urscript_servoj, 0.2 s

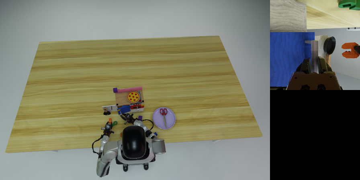R joints -14 -4 39 22 9 -6 18, 285 99 111, 56 81 -18, -83 56 1, 11. L joints 33 25 -3 -16 -11 2 -7, 229 194 99, 92 -12 -38, 18 97 13, 19. Camera -110 -7 1299, 46 -1 -89, -4 -100 -1
servoj([-0.2414, -0.0617, 0.6733, 0.3883, 0.1503, -0.1056, 0.3084]) # right
rq_move(220) # right
servoj([0.5695, 0.4386, -0.0472, -0.2859, -0.1834, 0.0314, -0.1296]) # left
rq_move(194) # left

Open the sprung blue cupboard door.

servoj([-0.1556, -0.1292, 0.6902, 0.2554, 0.1396, -0.0808, 0.3009]) # right
rq_move(247) # right
servoj([0.5518, 0.4740, -0.0901, -0.1929, 0.0867, -0.1929, -0.0440]) # left
rq_move(255) # left
